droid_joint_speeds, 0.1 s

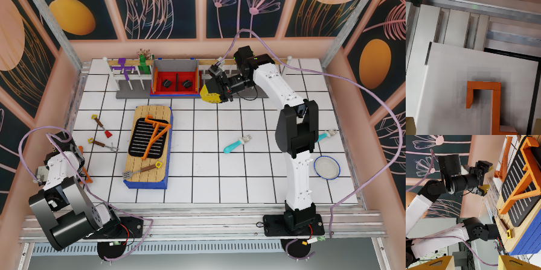R joints 18 126 117 -68 -77 5, 380 -11 231, -26 94 -21, 17 -17 -97, 28. L joints 29 71 34 -43 -28 -67, 141 474 48, -9 49 -87, 99 17 -1, 70. Camera -164 1 945, 48 0 -88, -1 -100 0

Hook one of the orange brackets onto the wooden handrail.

[0.00, 0.00, 0.00, 0.00, 0.00, 0.00, 0.70, 0.13, 0.14, -0.09, 0.30, 0.02, 0.10, 0.24]
